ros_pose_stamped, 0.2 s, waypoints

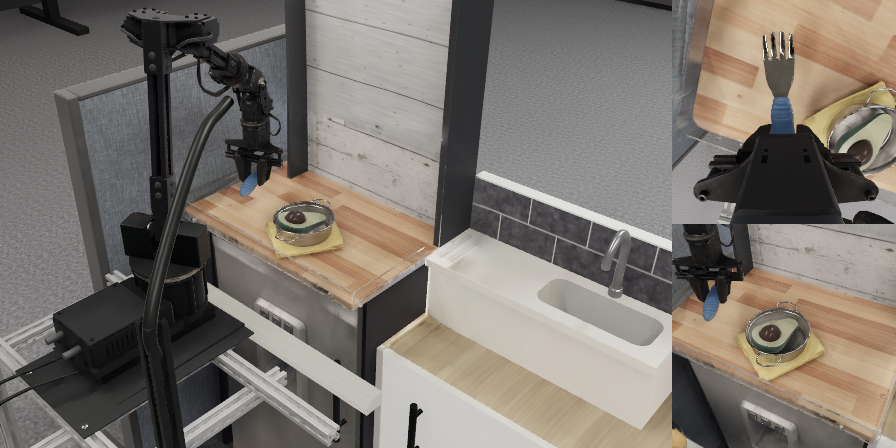R 264 130 78, -2 1 -100, 37 -93 -1, 22. Camera -454 -722 657, 63 58 -52, 68 -73 0
pose: {position: {x: 0.2642, y: 0.1300, z: 0.0785}, orientation: {x: -0.982, y: -0.189, z: 0.007, w: 0.006}}
gripper: {position: 0.0218}

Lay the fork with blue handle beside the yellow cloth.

pose: {position: {x: 0.2577, y: 0.1516, z: 0.0447}, orientation: {x: -0.979, y: -0.202, z: 0.008, w: 0.000}}
gripper: {position: 0.0000}
